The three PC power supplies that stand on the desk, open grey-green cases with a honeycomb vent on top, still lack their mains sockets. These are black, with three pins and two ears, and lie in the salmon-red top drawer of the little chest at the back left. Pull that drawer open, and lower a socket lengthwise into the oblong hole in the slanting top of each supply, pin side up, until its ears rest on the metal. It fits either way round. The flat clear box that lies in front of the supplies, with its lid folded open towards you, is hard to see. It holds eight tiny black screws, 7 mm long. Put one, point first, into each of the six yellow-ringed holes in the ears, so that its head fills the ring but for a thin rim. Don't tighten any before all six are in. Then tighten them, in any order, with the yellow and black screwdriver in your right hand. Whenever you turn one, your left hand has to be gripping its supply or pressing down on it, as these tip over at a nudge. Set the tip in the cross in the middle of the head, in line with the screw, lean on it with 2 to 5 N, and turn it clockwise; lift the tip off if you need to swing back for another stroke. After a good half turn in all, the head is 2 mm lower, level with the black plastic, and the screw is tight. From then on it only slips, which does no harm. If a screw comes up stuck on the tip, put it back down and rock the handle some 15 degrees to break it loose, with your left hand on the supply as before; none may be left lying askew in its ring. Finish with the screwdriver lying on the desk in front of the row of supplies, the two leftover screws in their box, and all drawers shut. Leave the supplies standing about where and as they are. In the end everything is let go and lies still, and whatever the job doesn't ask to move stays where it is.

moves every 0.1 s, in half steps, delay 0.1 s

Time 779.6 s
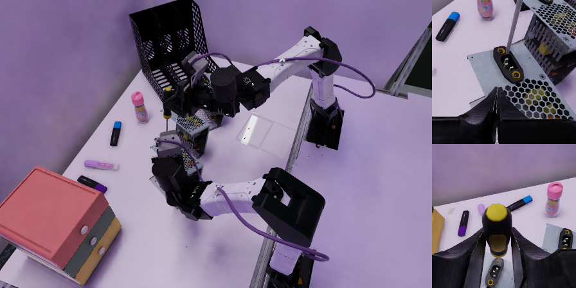C553 R467660406409508541542519589026 L464695387472518594596502528000

R516440514493504512490 L503512495496496493500
R524424519490504515490 L503512495496496493500
R523424517490502515490 L503512495496496493500
R520432513492502515490 L503512495496496493500
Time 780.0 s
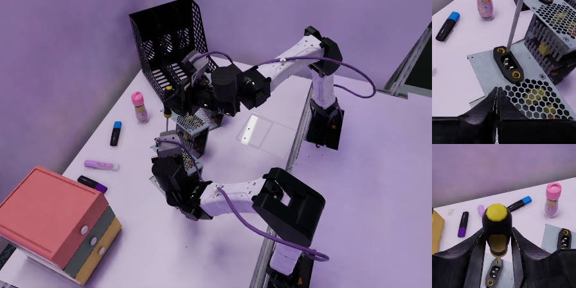C553 R467658407410508542543520588026 L464695387472518594596502528000

R515450508493502512490 L503512495496496493500
R508468506494502510490 L503512495496496493500
R500500500500500500490 L503512495496496493500
L503512495496496493500
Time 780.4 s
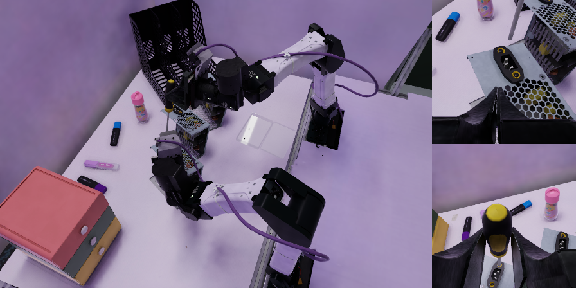C553 R469655408410506542542523588026 L464695387472518594596502528000

L503512495496496493500
L503512495496496493500
L503512495496496493500
L503512495496496493500
L503512495496496493500
L502512493496496493500
L503512495496496493500
L503512495496496493500
L503512495496496493500
L503512495496496493500
R488484472507468504490 L503512495496496493500
R476470442515436510490 L503512495496496493500
R484464432522398519490 L503512495496496493500
R499448436525376531490 L503512495496496493500
R518442458522366536490 L503512495496496493500
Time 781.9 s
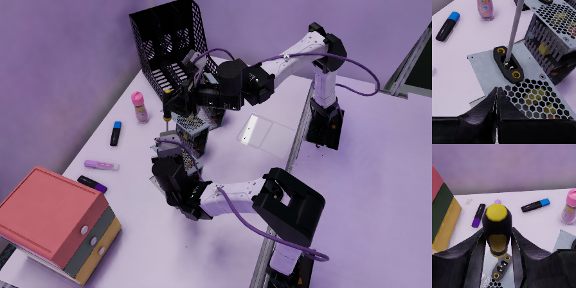C553 R467660401401507510511515598026 L464695387472518594596502528000

R529432463519362540490 L503512495496496493500
R538440457519358538490 L503512495496496493500
R547462452522354536490 L503512495496496493500
R553484459523352531490 L503512495496496493500
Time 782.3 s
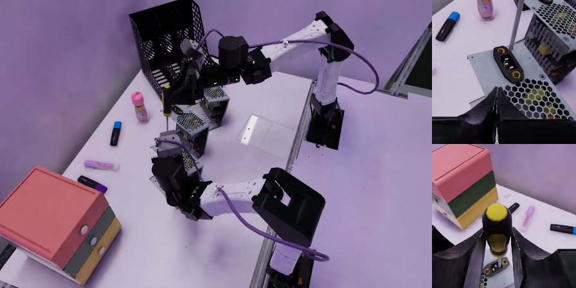C553 R467656403409498458458510590026 L464695387472518594596502528000

R556496470522350529490 L503512495496496493500
R533500483522358529490 L503512495496496493500
R515492494521368532490 L503512495496496493500
R504488499515410531490 L503512495496496493500
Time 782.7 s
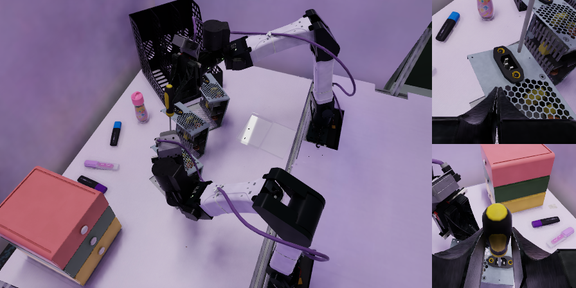C553 R468656403440497420420503559026 L464695387472518594596502528000

R501492502509454527490 L503512495496496493500
R512504497507480517490 L503512495496496493500
R510502491504490514490 L503512495496496493500
R505508495503492510490 L503512495496496493500
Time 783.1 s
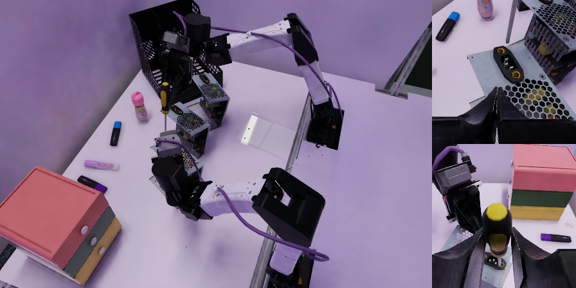C553 R467657405462496408408495538026 L464695387472518594596502528000

R502510493502494508490 L503512495496496493500
R503512495502494508490 L503512495496496493500
R501514496503496505490 L503512495496496493500
R501514496503496503490 L503512495496496493500
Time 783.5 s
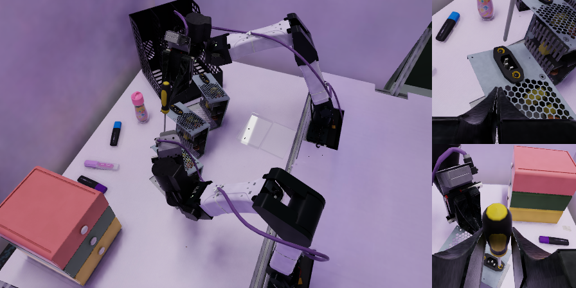C553 R467656405463495407408493537026 L464695387472518594596502528000

R501514496503496503490 L503512495496496493500
R501514496 L503512495496496493500
R501512496 L503512495496496493500
R499512496 L503512495496496493500
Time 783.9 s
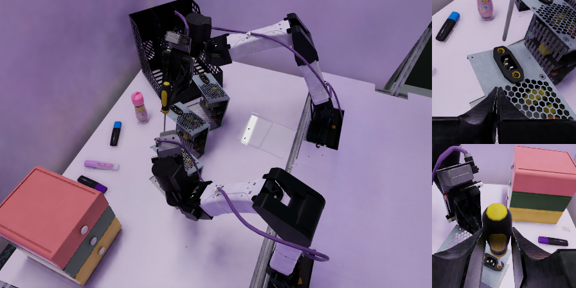C553 R467656405464495407407491536026 L464695387472518594596502528000

R499510496 L503512495496496493500
R498510499 L503512495496496493500
R496510499 L503512495496496493500
R496508501 L503512495496496493500
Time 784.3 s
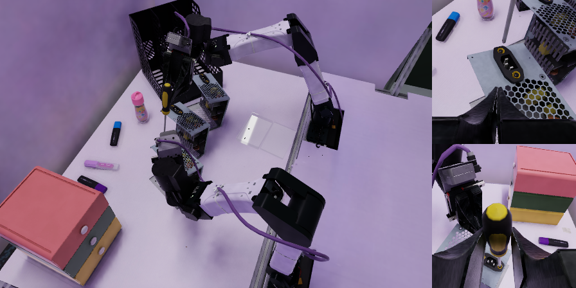C553 R468657404465495406407490535026 L464695387472518594596502528000

R498504501 L503512495496496493500
L503512495496496493500
R500496500 L503512495496496493500
R500496500 L503512495496496493500
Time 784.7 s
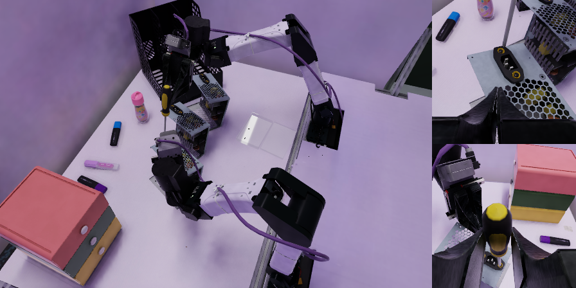C553 R467658404465496406407491535026 L464695387472518594596502528000

R500496500 L503512495496496493500
R500496500 L503512495496496493500
R500496500 L502512493496496493500
R500496500 L503512495496496493500
L503512495496496493500
L503512495496496493500
L503512495496496493500
L503512495496496493500
L503510495496496493500
L503512495496496493500
R499496498 L503512495496496493500
R499494496 L503510495496496493500
R499494496 L503510495496496493500
R499494498 L503510495496496493500
R498494501 L503510495496496493500
R497494503 L503510495496496493500
R497494503 L503510495496496493500
R499494502 L503510495496496493500
R498494501 L503510495496498493500
R498494501 L503510495496498493500
R499496502 L503510495496498493500
